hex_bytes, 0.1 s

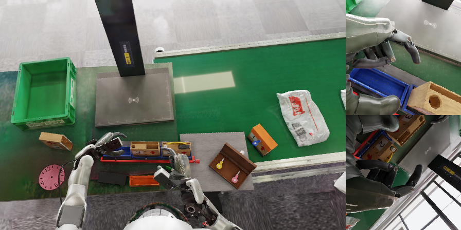R -53 1004 275, -81 46 36, 13 -46 88, 62, tips 23 104 123, 22 176 123, 2 108 56, -15 114 66, -36 110 60. L -258 1176 402, 74 67 -8, -13 3 -99, 58, tips 21 -105 128, 23 -174 127, 2 -109 60, -15 -115 69, -37 -114 64. Camera 1300, -1 90 43, 100 1 0

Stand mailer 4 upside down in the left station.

80080080080080080045880080080080080080080080080080080080080080080067C80B6F17D156F812537800800800800800800800800800800800800800800800
